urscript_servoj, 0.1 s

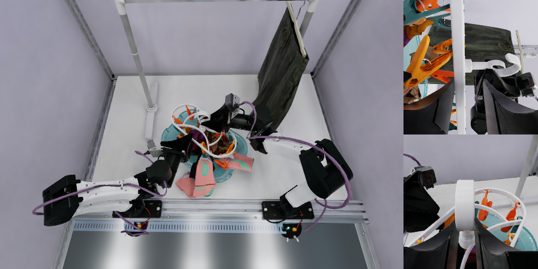R joints 32 87 42 57 -50 10, 269 25 262, 11 98 14, 99 -11 -2, 17. L joints -67 53 13 40 -52 -92, 219 80 221, 97 -26 0, 1 3 100, 37. Camera -184 7 962, 49 3 -87, 1 -100 -3
servoj([0.5578, 1.5165, 0.7369, 0.9915, -0.8776, 0.1803]) # right
rq_move(205) # right
servoj([-1.1730, 0.9216, 0.2192, 0.6985, -0.9044, -1.6014]) # left
rq_move(146) # left

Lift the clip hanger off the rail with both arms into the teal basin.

servoj([0.5579, 1.5181, 0.7356, 1.0021, -0.8801, 0.1739]) # right
rq_move(255) # right
servoj([-1.2104, 0.5573, 0.2365, 0.2485, -0.9347, -1.5512]) # left
rq_move(147) # left
